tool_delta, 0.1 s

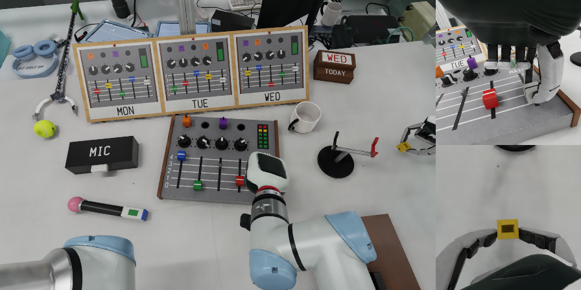R 638 721 365, -49 87 -10, -21 0 98, 24, tips 26 107 204, 29 146 205, 11 102 144, -14 105 142, -31 108 141. L 145 720 224, -1 100 0, 7 0 100, 25, tips -29 98 211, -31 139 211, -14 98 148, 10 103 143, 26 109 141. Camera 779, 0 89 46, 100 0 0

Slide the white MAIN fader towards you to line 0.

R500500500500500500487t500499501i500500500 L501488500500500500486t500500500l500500500
